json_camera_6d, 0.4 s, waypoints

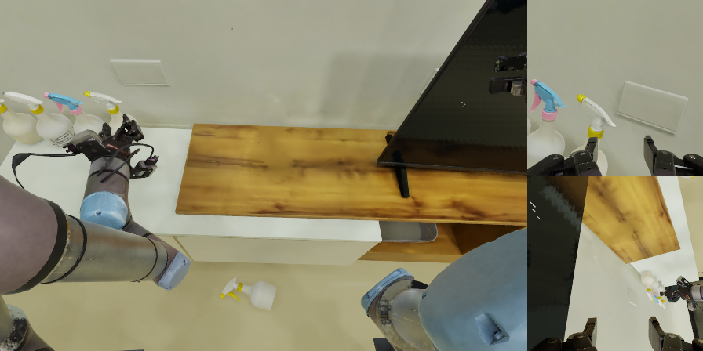R 372 -160 438, -75 -15 65, -53 72 -45, 55. L -378 -133 718, -27 -69 67, 92 -38 -3, 51. Camera 1187, 2 -53 -85
{"right": {"position": [0.372, -0.160, 0.438], "rotation": [0.399, 0.683, 0.612, -0.533, 0.716, -0.451], "gripper": 0.055}, "left": {"position": [-0.378, -0.133, 0.718], "rotation": [-0.272, -0.611, -0.743, 0.924, -0.381, -0.025], "gripper": 0.051}}

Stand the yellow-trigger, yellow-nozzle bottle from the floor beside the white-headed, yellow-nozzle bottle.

{"right": {"position": [0.372, -0.160, 0.438], "rotation": [0.399, 0.684, 0.611, -0.533, 0.715, -0.452], "gripper": 0.055}, "left": {"position": [-0.345, -0.133, 0.678], "rotation": [-0.432, -0.549, -0.715, 0.861, -0.488, -0.144], "gripper": 0.051}}
